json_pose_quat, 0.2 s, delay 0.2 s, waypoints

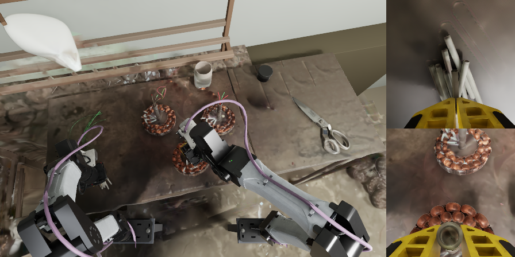R 264 25 160, 46 51 -73, 70 -72 -6, 17. L 177 358 24, 5 2 -100, 36 -93 0, 1. Camera 19 3 867, 39 0 -92, 0 -100 -1
{"right": {"position": [0.264, 0.025, 0.160], "rotation": [0.164, -0.866, -0.340, -0.328], "gripper": 0.017}, "left": {"position": [0.177, 0.358, 0.024], "rotation": [0.006, -0.983, -0.184, -0.026], "gripper": 0.001}}

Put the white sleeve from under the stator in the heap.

{"right": {"position": [0.267, 0.030, 0.165], "rotation": [0.170, -0.860, -0.340, -0.341], "gripper": 0.000}, "left": {"position": [0.180, 0.359, 0.027], "rotation": [0.007, -0.983, -0.178, -0.043], "gripper": 0.000}}
